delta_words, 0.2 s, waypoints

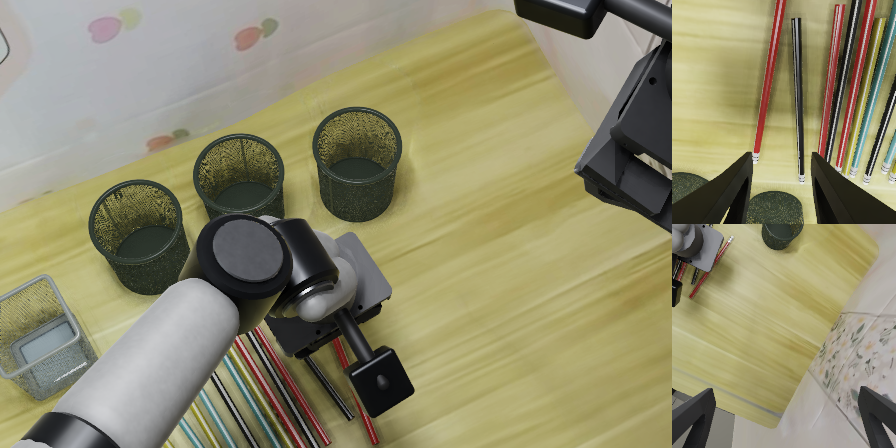R 177 459 282, -11 95 29, 52 -20 83, 89. L -15 788 275, -3 100 5, -85 0 -53, 36. Camera 872, 0 90 43, 100 0 0

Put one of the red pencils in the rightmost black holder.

R right 2 down 2 L right 8 down 23 away 14 tipaway 1 cw 9 close 1
